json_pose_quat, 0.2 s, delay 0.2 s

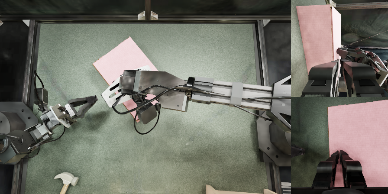R 147 85 99, 19 33 -93, 59 -79 -16, 0. L 99 163 109, 62 -77 -14, 8 -12 99, 0. Camera -1 2 712, 18 1 -98, 1 -100 0
{"right": {"position": [0.147, 0.085, 0.099], "rotation": [0.129, -0.935, -0.297, -0.144], "gripper": 0.000}, "left": {"position": [0.099, 0.163, 0.109], "rotation": [0.618, 0.714, 0.245, 0.221], "gripper": 0.000}}

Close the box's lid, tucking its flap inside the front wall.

{"right": {"position": [0.146, 0.085, 0.093], "rotation": [0.123, -0.936, -0.298, -0.143]}, "left": {"position": [0.098, 0.164, 0.111], "rotation": [0.622, 0.710, 0.248, 0.218]}}
